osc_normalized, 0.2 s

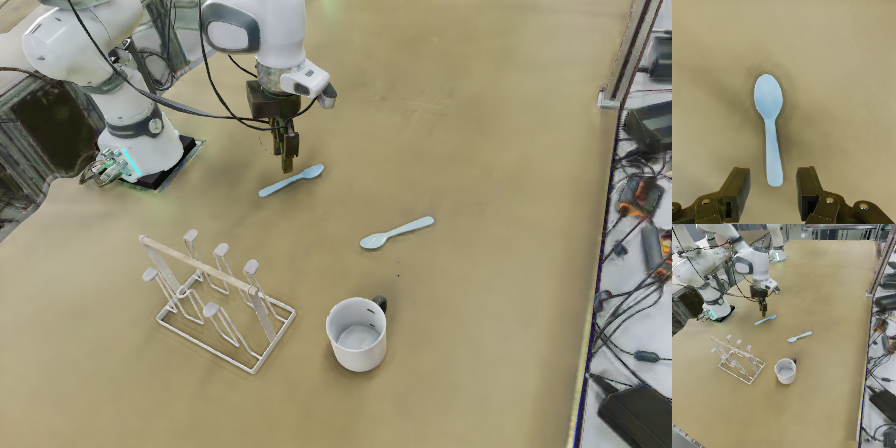R 362 30 83, -15 -11 -98, 71 -70 -3, 40. Camera 860 -600 750, -35 56 -75, 91 41 -12

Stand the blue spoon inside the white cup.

[-0.001, 0.016, -0.024, 0.000, 0.004, 0.020, -0.27]
